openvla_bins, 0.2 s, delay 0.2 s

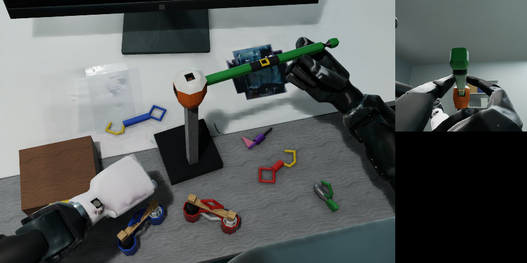R 173 -133 714, -66 -11 -74, -35 -83 43, 13, tips 3 92 172, 5 131 183, -7 91 119, -27 92 121, -46 95 119. L -108 114 803, 6 24 97, 85 -52 8, 0, tips 14 113 161, 16 140 167, 22 103 108, 41 105 108, 58 110 104. Camera 868, 0 -48 -88

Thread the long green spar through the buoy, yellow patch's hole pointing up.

124 130 127 128 128 128 4 128 128 128 128 128 128 128 128 128 128 128 128 128 128 128 128 128 128 128 128 128 0 128 128 128 128 128 128 128 128 128 128 128 128 128 128 128
